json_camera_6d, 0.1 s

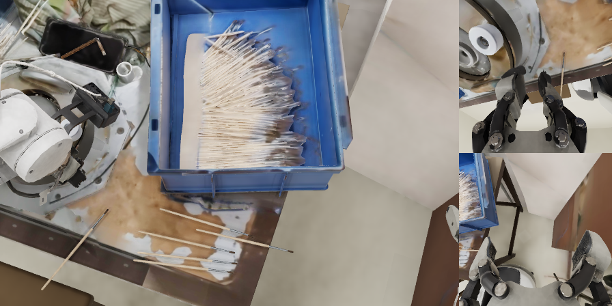R 346 81 734, 16 -53 83, 98 17 -7, 120. L -264 26 945, -3 19 98, 74 67 -11, 17. Camera 1008, 0 -34 -94
{"right": {"position": [0.346, 0.081, 0.734], "rotation": [0.106, -0.828, -0.551, 0.982, 0.175, -0.073], "gripper": 0.120}, "left": {"position": [-0.264, 0.026, 0.945], "rotation": [0.674, -0.721, 0.161, 0.738, 0.667, -0.107], "gripper": 0.017}}

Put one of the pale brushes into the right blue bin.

{"right": {"position": [0.346, 0.081, 0.734], "rotation": [0.106, -0.828, -0.551, 0.982, 0.175, -0.073], "gripper": 0.120}, "left": {"position": [-0.268, 0.063, 0.949], "rotation": [0.654, -0.734, 0.185, 0.756, 0.642, -0.129], "gripper": 0.017}}
